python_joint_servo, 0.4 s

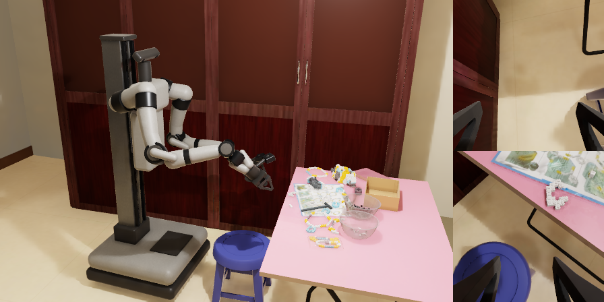R joints -19 20 -18 -97 4 52 -34, 642 -90 45, 52 48 -71, 68 -73 0, 49. L joints 21 16 4 -117 -3 45 -2, 518 279 -88, 73 14 -67, 1 -98 -20, 89. Torso joints 400. Base. Camera 1055 -1743 820, -32 88 -34, 94 34 0
right.servo_j([-0.336, 0.354, -0.320, -1.700, 0.074, 0.900, -0.596])
right.gripper.move(0.049)
left.servo_j([0.369, 0.275, 0.061, -2.044, -0.045, 0.789, -0.028])
left.gripper.move(0.089)
torso.move(0.400)
base.move(0.000, 0.000, 0.000)

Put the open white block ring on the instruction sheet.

right.gripper.move(0.048)
base.move(0.019, 0.005, 0.000)
